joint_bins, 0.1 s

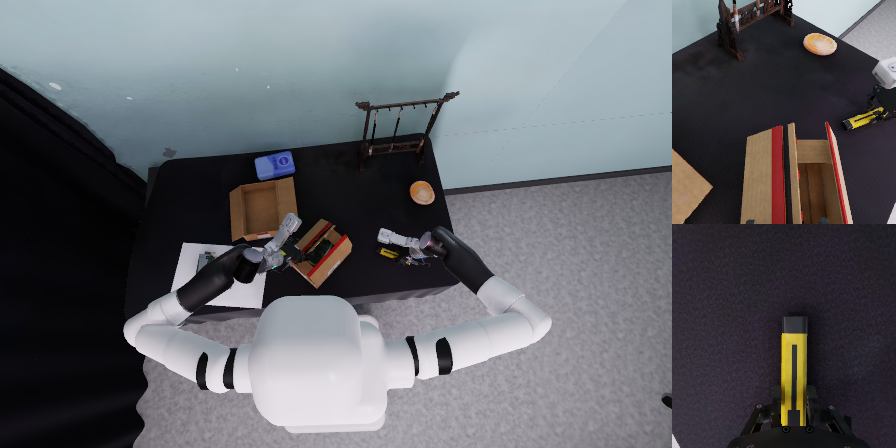R joints 35 71 -63 -105 28 37 38, 341 -277 25, 14 31 -94, 91 -41 1, 24. L joints -36 59 49 -132 -93 55 29, 346 66 190, 39 -52 -76, -72 -69 9, 62. Camera 31 -42 1264, 34 -1 -94, -6 -100 -1

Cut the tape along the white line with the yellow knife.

127 128 128 128 129 128 126 161 128 128 128 128 128 128 128 224
